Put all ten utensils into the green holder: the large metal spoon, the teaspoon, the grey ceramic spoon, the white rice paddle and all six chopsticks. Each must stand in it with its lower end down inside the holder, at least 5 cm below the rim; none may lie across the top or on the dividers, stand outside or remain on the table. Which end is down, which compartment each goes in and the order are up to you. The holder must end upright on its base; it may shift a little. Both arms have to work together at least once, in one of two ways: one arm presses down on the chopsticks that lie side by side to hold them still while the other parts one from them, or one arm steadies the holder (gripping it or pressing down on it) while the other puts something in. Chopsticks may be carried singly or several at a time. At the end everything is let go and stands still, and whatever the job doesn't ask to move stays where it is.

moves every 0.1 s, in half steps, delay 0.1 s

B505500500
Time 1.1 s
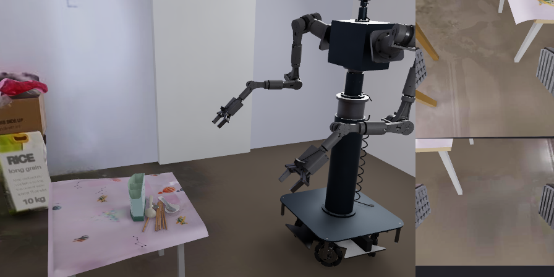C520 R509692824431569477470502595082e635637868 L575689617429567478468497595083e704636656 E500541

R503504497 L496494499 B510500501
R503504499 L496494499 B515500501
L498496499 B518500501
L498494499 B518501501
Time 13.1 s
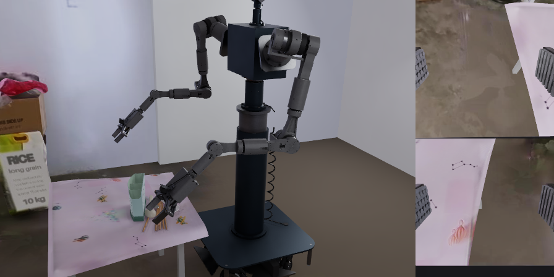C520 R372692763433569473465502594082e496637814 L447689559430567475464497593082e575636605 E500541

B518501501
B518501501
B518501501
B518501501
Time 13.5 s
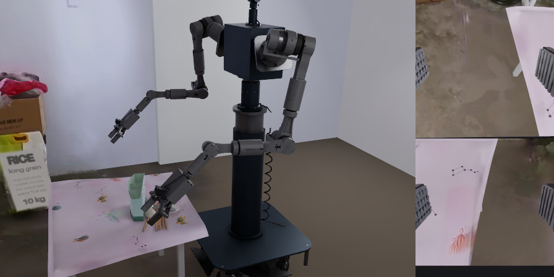C520 R367692761433569473465502594082e491637812 L443689557430567475463497593082e570636603 E500541

B518501501
B518501501
B518501501
B518501501
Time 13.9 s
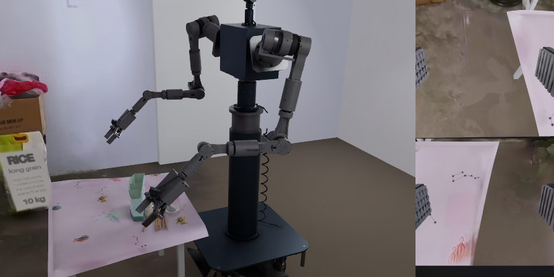C520 R363692759433569473465502594082e487637810 L439689555430567475463497593082e566636601 E500541

B518501501
B518501501
B518501501
B518501501
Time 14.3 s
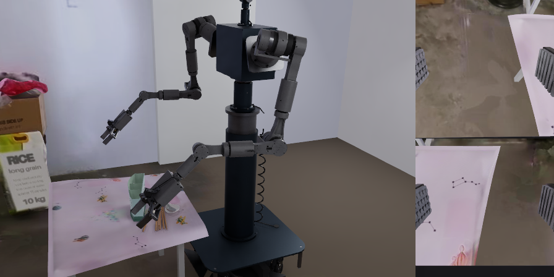C520 R358692756433569473465502594082e482637808 L435689553430567475463497593082e562636600 E500541

B513500500
B508500500
hold
hold
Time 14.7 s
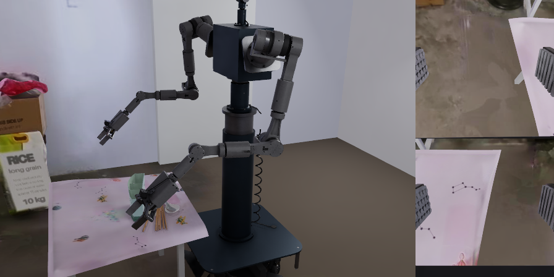C520 R355692755433569473465502594082e479637806 L432689552430567475463497593082e559636598 E500543

E500595
E500595
E500548
E500509
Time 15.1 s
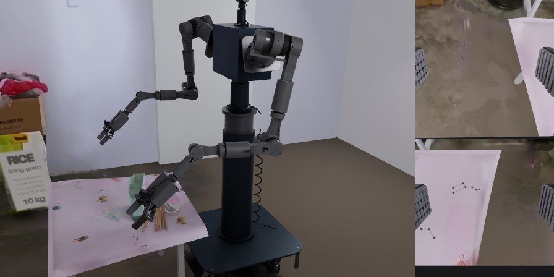C520 R355692755433569473465502594082e478637806 L431689552430567475463497593082e559636598 E500558

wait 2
R501500496e501500498
R507506492497502497500e501500498
R515512484492506493500e503500499
R520516476488508491500e503500497
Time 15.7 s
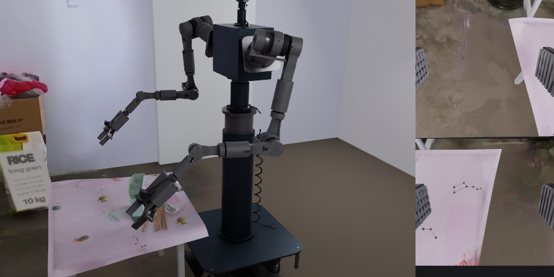C520 R356693754433569473466505594082e479637806 L431689552430567475463497593082e559636598 E500560

R530522469485508488500e505500498
R536528463482510484500e507500498
R542530459481514484500e508500497
R551532453479516481500e510500495
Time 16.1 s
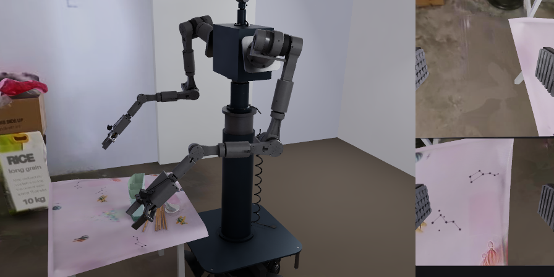C520 R362698747438572469475520595082e480637805 L431689552430567475463497593082e559636598 E500560

R557534449478516479500e509500495
R561538449477518476500e509500495
R566538447476520473500e507500494
R571536444477520472500e509500493
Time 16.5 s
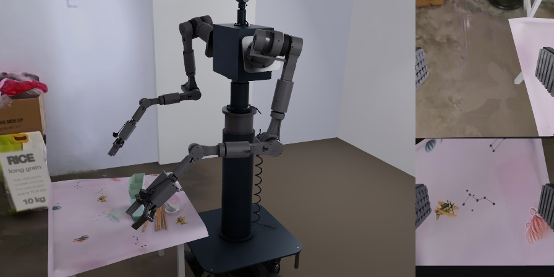C520 R375705735446576464494539592082e482637804 L431689552430567475463497593082e559636598 E500560

R576536444479522470500e509500493
R580536445479524470500e509500493
R582534444480524469500e510500495
R585532448481524467500e509500495
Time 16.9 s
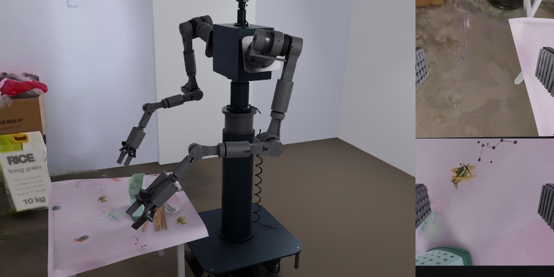C520 R392714723458581459521553582082e484637803 L431689551430567475463497593082e559636598 E500560

R584528449482524469500e510500495
R587528455484524470500e510500495
R587526455486524469500e511500494
R584522460488524470500e509500493
